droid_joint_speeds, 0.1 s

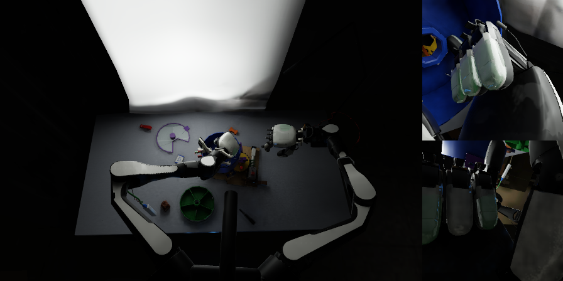R joints -25 -60 98 -84 78 6, 422 -201 148, -60 32 -74, -25 -95 -20, 34, tips 43 100 66, 48 44 74, 19 76 -1, 32 72 -13, 47 73 -29. L joints 17 -75 47 75 43 13, 415 25 118, 4 5 -100, 80 -60 0, 45, tips 13 -106 68, 18 -37 75, 9 -76 -4, 27 -74 -14, 44 -77 -30. Camera -31 42 1209, 42 2 -91, 5 -100 0

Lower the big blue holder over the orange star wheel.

[0.00, 0.00, 0.00, 0.00, 0.00, 0.00, 0.58, 0.000, 0.000, 0.000, 0.000, 0.000, 0.000, 0.000, 0.000, 0.000, 0.000, 0.000, 0.000, 0.000, 0.000, 0.000, 0.00, 0.03, -0.04, 0.00, 0.00, 0.00, 0.70, 0.000, 0.000, 0.000, 0.000, 0.000, 0.000, 0.000, 0.000, 0.000, 0.000, 0.000, 0.000, 0.000, 0.000, 0.000]
